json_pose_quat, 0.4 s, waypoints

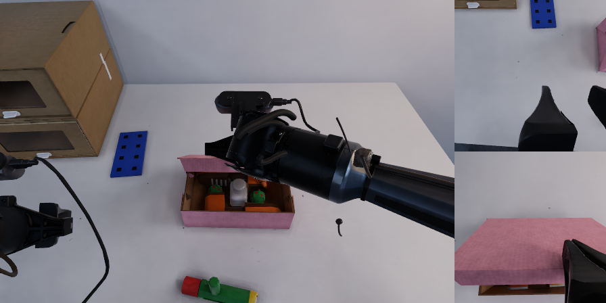R 344 -5 194, 64 -2 -77, -3 -100 0, 0. L 199 302 210, 57 2 -82, 3 -100 -1, 45. Camera 10 31 575, 65 1 -76, -1 -100 -1
{"right": {"position": [0.344, -0.005, 0.194], "rotation": [0.007, 0.940, -0.013, 0.340], "gripper": 0.000}, "left": {"position": [0.199, 0.302, 0.210], "rotation": [0.009, -0.954, -0.012, -0.298], "gripper": 0.045}}

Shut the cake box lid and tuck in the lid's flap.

{"right": {"position": [0.331, -0.006, 0.147], "rotation": [0.006, 0.953, -0.015, 0.304]}, "left": {"position": [0.199, 0.303, 0.210], "rotation": [0.010, -0.954, -0.012, -0.299], "gripper": 0.046}}
